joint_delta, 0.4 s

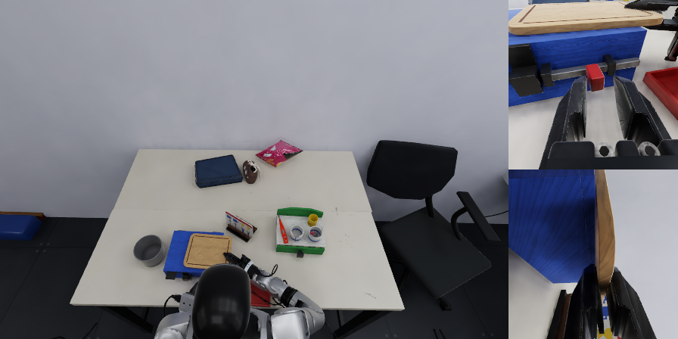R joints -28 -31 51 -2 -58 -7 -14, 268 42 76, 55 84 0, 1 -1 100, 7. L joints 39 14 -8 -20 -5 -26 -11, 171 127 43, 95 -28 -14, -28 -96 0, 24. Camera -116 -47 1008, 66 -2 -75, -1 -100 1

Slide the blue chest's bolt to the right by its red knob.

R496464463419564497584493 L499500500500500500499501
